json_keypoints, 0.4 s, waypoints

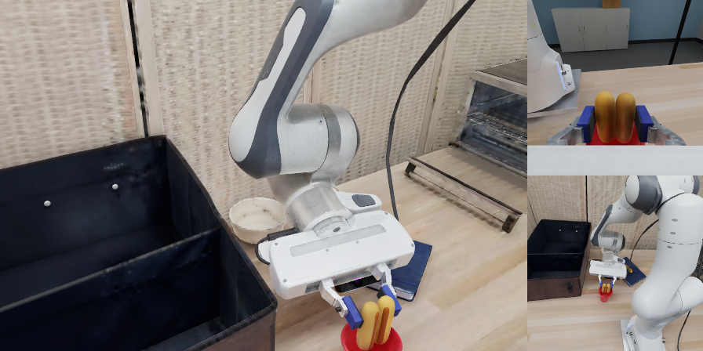R 200 172 126, -94 16 -29, 17 99 0, 43. Camera -89 508 559, 74 -46 -50, -52 -85 0
{"arm": {"points": [313.4, 152.6, 161.2, 195.0, 141.3, 126.2, 205.7, 203.2, 126.3]}}

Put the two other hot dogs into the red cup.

{"arm": {"points": [314.6, 153.0, 135.1, 196.7, 144.5, 100.0, 206.3, 200.7, 100.3]}}
